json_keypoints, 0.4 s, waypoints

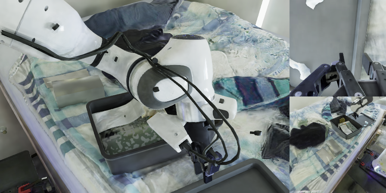R 545 -293 115, -3 -35 -94, 15 93 -35, 35. Camera 216 -528 672, 42 65 -63, 84 -55 0
{"arm": {"points": [548.1, -252.0, 227.6, 540.8, -318.9, 124.5, 549.2, -268.1, 105.6]}}

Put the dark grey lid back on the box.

{"arm": {"points": [557.0, -251.3, 210.0, 549.1, -318.0, 106.8, 558.8, -267.0, 87.9]}}
